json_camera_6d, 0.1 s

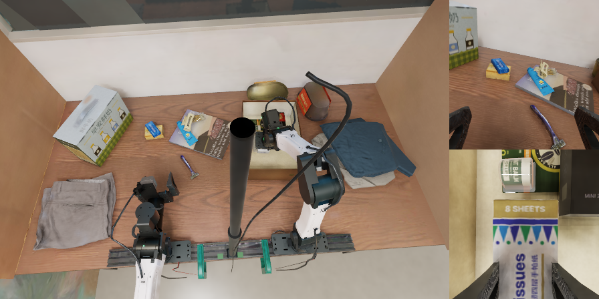R 166 -33 1068, -10 7 99, 99 4 9, 42. L -240 103 894, -7 -80 60, 97 -19 -13, 94. Camera 1007, -2 -47 -88
{"right": {"position": [0.166, -0.033, 1.068], "rotation": [0.032, -0.997, 0.069, 0.995, 0.039, 0.095], "gripper": 0.042}, "left": {"position": [-0.240, 0.103, 0.894], "rotation": [-0.219, -0.575, -0.788, 0.973, -0.188, -0.134], "gripper": 0.094}}

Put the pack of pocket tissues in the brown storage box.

{"right": {"position": [0.162, -0.041, 1.079], "rotation": [0.058, -0.998, 0.038, 0.994, 0.061, 0.086], "gripper": 0.038}, "left": {"position": [-0.240, 0.103, 0.894], "rotation": [-0.219, -0.574, -0.789, 0.973, -0.187, -0.134], "gripper": 0.094}}
